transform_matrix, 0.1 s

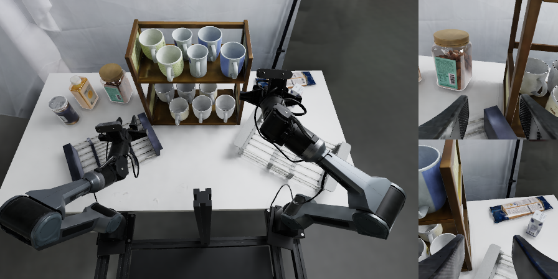R 312 -207 362, 87 -13 -47, -14 -99 1, 44. L 322 256 192, 98 3 -21, 5 -100 8, 46. Camera -162 -22 900, 49 -2 -87, -2 -100 0
right matrix: 0.466 -0.138 0.874 0.312 -0.059 -0.990 -0.125 -0.207 0.883 0.006 -0.470 0.362; gripper: 0.044
left matrix: 0.210 0.048 0.977 0.322 0.093 -0.995 0.029 0.256 0.973 0.084 -0.213 0.192; gripper: 0.046

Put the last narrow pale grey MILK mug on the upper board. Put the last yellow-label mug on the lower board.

right matrix: 0.467 -0.138 0.873 0.312 -0.060 -0.990 -0.125 -0.207 0.882 0.006 -0.471 0.362; gripper: 0.046
left matrix: 0.237 0.041 0.971 0.319 0.092 -0.996 0.020 0.258 0.967 0.085 -0.239 0.186
